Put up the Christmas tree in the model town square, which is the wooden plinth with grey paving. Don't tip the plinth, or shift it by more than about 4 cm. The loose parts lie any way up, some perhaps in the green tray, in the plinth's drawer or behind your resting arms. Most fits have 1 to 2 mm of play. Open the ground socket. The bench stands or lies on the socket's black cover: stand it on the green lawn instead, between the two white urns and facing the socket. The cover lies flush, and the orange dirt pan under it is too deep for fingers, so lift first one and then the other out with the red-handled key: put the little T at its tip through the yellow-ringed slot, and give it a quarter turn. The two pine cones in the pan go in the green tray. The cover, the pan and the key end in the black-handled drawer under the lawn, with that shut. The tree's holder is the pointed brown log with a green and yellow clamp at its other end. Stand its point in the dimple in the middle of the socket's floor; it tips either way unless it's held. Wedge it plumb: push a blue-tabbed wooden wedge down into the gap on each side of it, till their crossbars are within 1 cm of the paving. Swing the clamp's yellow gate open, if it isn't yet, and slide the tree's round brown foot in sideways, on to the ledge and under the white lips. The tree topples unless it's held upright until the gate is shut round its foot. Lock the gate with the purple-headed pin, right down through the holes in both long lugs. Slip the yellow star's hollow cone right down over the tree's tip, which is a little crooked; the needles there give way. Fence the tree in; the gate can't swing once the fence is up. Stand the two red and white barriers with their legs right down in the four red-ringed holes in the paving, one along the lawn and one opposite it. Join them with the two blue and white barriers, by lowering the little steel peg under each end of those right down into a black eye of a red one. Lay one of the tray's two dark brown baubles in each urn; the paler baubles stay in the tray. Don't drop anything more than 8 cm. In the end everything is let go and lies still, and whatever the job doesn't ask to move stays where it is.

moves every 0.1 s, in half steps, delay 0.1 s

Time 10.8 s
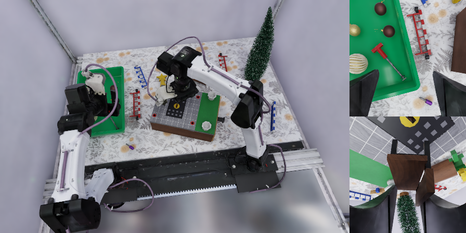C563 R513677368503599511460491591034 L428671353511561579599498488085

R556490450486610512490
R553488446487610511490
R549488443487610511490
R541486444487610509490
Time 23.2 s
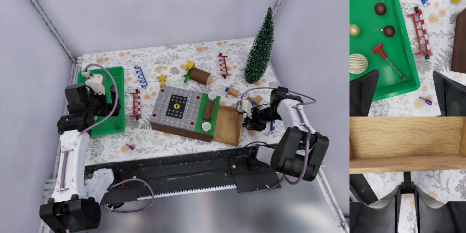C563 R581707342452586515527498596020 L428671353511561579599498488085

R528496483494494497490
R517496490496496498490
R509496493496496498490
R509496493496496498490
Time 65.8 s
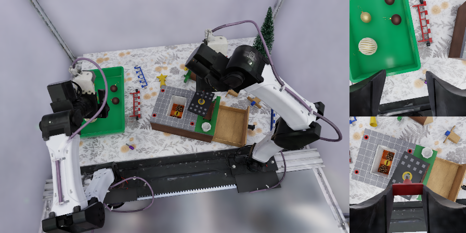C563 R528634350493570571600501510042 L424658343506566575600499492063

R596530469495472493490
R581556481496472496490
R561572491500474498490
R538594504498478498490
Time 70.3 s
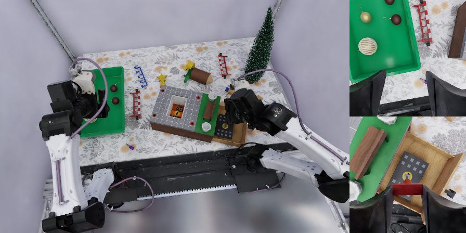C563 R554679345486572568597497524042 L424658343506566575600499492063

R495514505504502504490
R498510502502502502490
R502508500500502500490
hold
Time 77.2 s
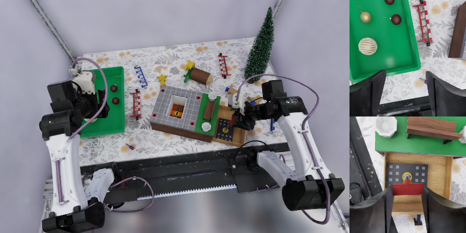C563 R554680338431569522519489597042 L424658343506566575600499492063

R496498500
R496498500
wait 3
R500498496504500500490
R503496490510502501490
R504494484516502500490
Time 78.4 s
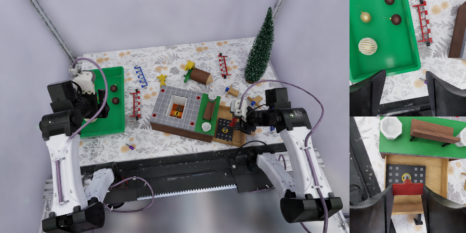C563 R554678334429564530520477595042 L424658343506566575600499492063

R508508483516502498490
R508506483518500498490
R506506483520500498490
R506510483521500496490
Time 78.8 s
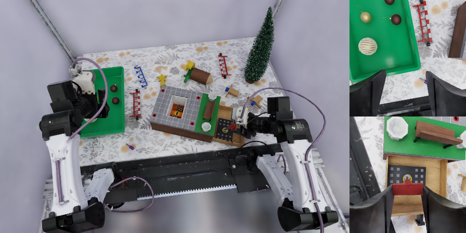C563 R553679330428560535520469593042 L424658343506566575600499492063

R508512485521500496490
R509512489521502496490
R509512491519502496490
R509512493521502496490
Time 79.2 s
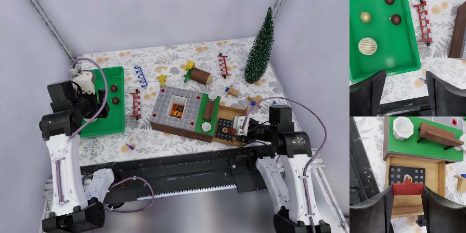C563 R553680327427555541520460590042 L424658343506566575600499492063

R509512495523502497490
R510512497523502495490
R510514497523502495490
R511504505511504493490
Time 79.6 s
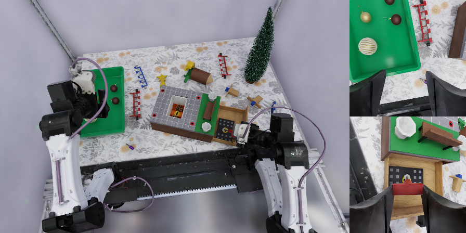C563 R554682325427550546521452585042 L424658343506566575600499492063

R512496514499506494490
R513488524487508492490
R517482530481510494490
R518480534477512491490
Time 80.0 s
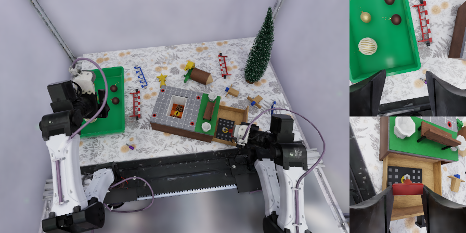C563 R553682327427552544521455587042 L424658343506566575600499492063

R522478537477514491490
R520480537479512489490
R521480541481512490490
R521486523499512490490
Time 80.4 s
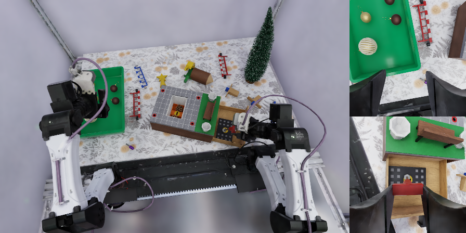C563 R554680330427558537523470592042 L424658343506566575600499492063

R521492509519512490490
R520494502525510489490
R520498502517510490490
R519504510505510491490
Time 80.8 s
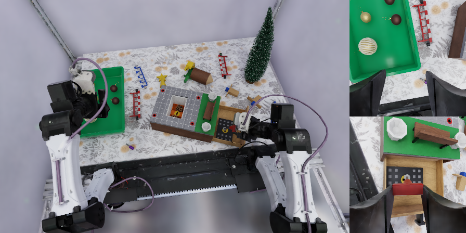C563 R554678329428554542523461589042 L424658343506566575600499492063

R518510514497510490490
R519508512499510490490
R518508514499510490490
R516506514501508492490
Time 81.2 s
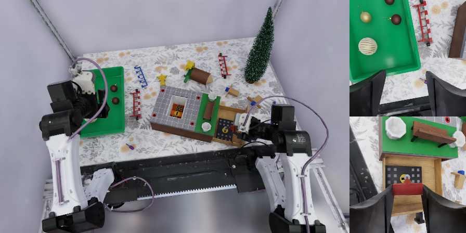C563 R555678329430556543525462589042 L424658343506566575600499492063

R513504512501506494490
R507500509
R503498506
R502496504
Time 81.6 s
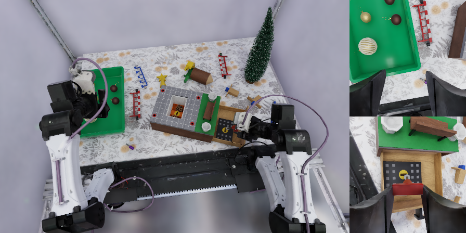C563 R556679331432558545526463589042 L424658343506566575600499492063

R500496502
hold
R498496500
R496498498
R496496498
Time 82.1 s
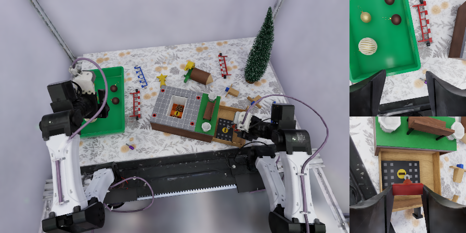C563 R557679331433558545526462589042 L424658343506566575600499492063

R496498498
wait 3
R498486498
R500476496498500500490
R498448498496500500490
R494424497494500499490
R476392513492504499490
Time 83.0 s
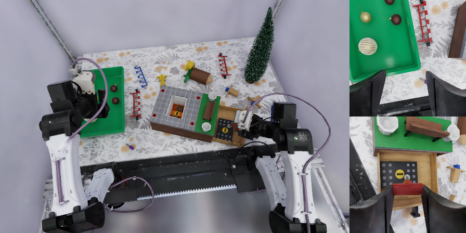C563 R556673332432557546526460588042 L424658343506566575600499492063

R461374524488506501490
R448366534482512500490
R448364552480524500490
R427386574480528500490
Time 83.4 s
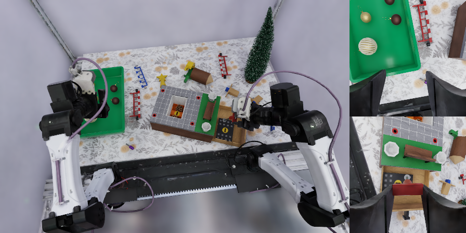C563 R547653333429560536518466592042 L424658343506566575600499492063

R404406583480524502490
R382444593481524504490
R369470599481524506490
R362496594481520508490
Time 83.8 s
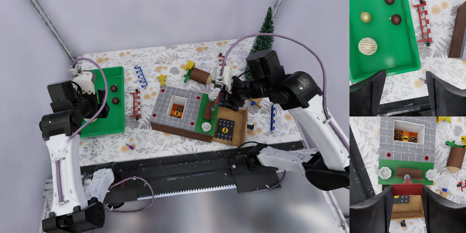C563 R528645345432567529520480596042 L424658343506566575600499492063

R361502586483516508490
R364502579487512511490
R369504571487510509490
R390508562491508509490
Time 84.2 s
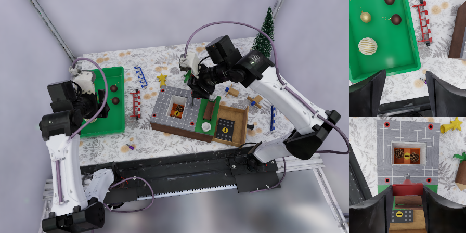C563 R508650357433571521523492597042 L424658343506566575600499492063

R409506552493508507490
R435516539499506510490
R450522530505506513490
R467534520509504513490
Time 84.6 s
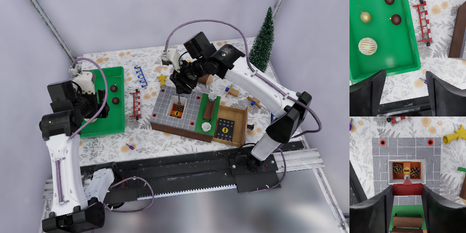C563 R497656364433572520525497597042 L424658343506566575600499492063

R476554513507502509490
R485560506507502507490
R487550505509502509490
R490542501509502509490
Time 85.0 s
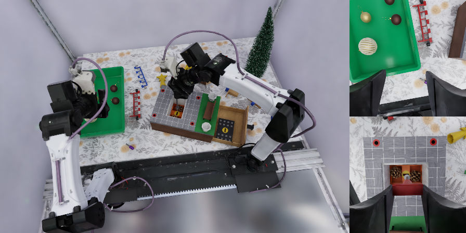C563 R496671364435574518525499597042 L424658343506566575600499492063

R494534499509502509490
R494510497507502507490
R496492496507502507490
R498486496505502505490
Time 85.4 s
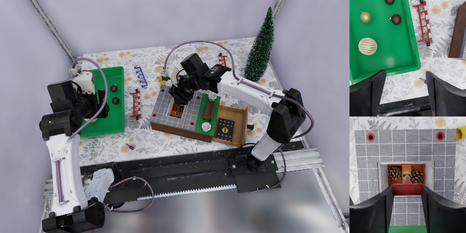C563 R496678364434573518525499597042 L424658343506566575600499492063

R498486496504502502490
R500486496
R500486496
R498486496
R498486496
R500486496
R500488498
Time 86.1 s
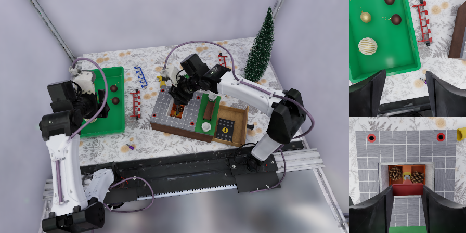C563 R496677363434573518525499597042 L424658343506566575600499492063

R504490502
R504496504
R502502502
R502506502
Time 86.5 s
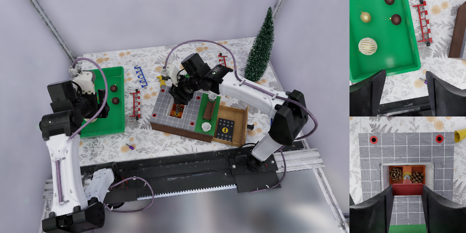C563 R496675363433572520526497597042 L424658343506566575600499492063

R500504502
hold
hold
hold
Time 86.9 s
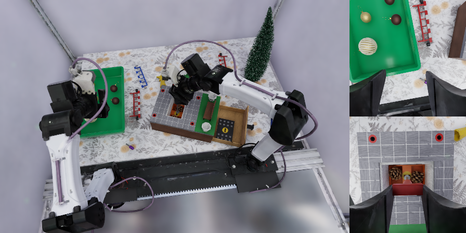C563 R496676363434572520526497597042 L424658343506566575600499492063

R494504501
R488506501
R488506501
R490508499
R494508501
R498508502
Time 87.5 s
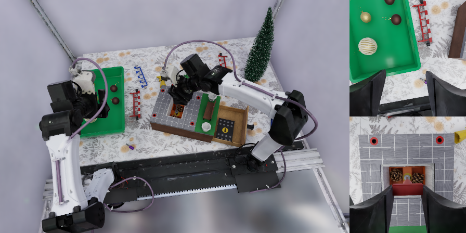C563 R495675363433571520526497597042 L424658343506566575600499492063

R498510502
R498510502
R498510502
R498510502
R498508502
R498506502
hold
